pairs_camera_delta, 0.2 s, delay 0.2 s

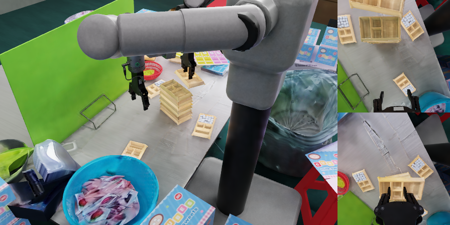R 79 -161 1243, 2 78 63, 41 57 -72, 35. L -106 -40 1094, 0 77 64, 58 52 -63, 70. Camera 849, -1 -77 -64

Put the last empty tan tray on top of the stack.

R: position x=-34 y=+9 z=-16 rotation rx=+0.7 ry=-5.8 rz=-3.7 grip=-12 | L: position x=-13 y=+12 z=-14 rotation rx=+0.0 ry=+0.0 rz=-0.1 grip=+1
